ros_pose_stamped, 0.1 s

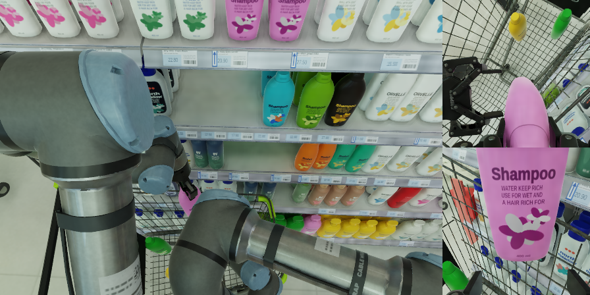R 405 102 -328, 63 56 -53, 66 -75 0, 87. L 457 153 -183, -16 -14 -98, 73 65 -21, 44. Camera 72 1 749, 52 5 -85, 5 -100 -2
right_pose: {position: {x: 0.4048, y: 0.1025, z: -0.3281}, orientation: {x: -0.819, y: -0.311, z: -0.452, w: 0.170}}
right_gripper: {position: 0.0871}
left_pose: {position: {x: 0.4575, y: 0.1533, z: -0.1829}, orientation: {x: -0.410, y: -0.906, z: 0.095, w: 0.044}}
left_gripper: {position: 0.0439}

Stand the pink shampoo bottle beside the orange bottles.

right_pose: {position: {x: 0.4217, y: 0.1184, z: -0.3246}, orientation: {x: -0.821, y: -0.314, z: -0.447, w: 0.165}}
right_gripper: {position: 0.0876}
left_pose: {position: {x: 0.4577, y: 0.1533, z: -0.1828}, orientation: {x: -0.410, y: -0.906, z: 0.095, w: 0.044}}
left_gripper: {position: 0.0047}
